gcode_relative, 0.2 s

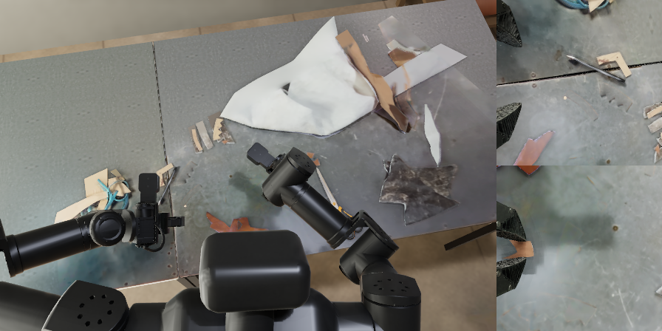R 429 -76 32, 12 16 -98, 77 -64 -1, 21. L 314 245 110, 30 0 -95, 0 -100 0, 70. Camera 1 2 1297, 38 -1 -93, -1 -100 0

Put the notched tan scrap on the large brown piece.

T1 G91 G1 X0.3 Y0.6 Z0.8 A0.0 B0.0 C0.0 S0.0
T2 G91 G1 X0.0 Y0.0 Z0.0 A0.0 B0.0 C0.0 S70.3
